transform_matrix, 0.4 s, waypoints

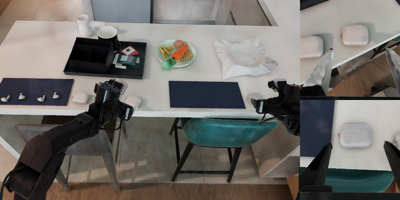R 576 -412 52, 81 9 -57, 11 -99 1, 79. L 507 122 72, 76 -31 -57, -38 -93 0, 79. Camera 5 15 751, 61 2 -79, 6 -100 2
right matrix: 0.569 0.114 0.815 0.576 0.077 -0.993 0.086 -0.412 0.819 0.014 -0.574 0.052; gripper: 0.079
left matrix: 0.531 -0.376 0.759 0.507 -0.220 -0.926 -0.306 0.122 0.818 -0.004 -0.575 0.072; gripper: 0.079

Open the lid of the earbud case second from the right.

right matrix: 0.569 0.106 0.815 0.598 0.067 -0.994 0.082 -0.409 0.819 0.008 -0.573 0.010; gripper: 0.080
left matrix: 0.531 -0.376 0.759 0.508 -0.220 -0.927 -0.305 0.122 0.818 -0.005 -0.575 0.071; gripper: 0.080
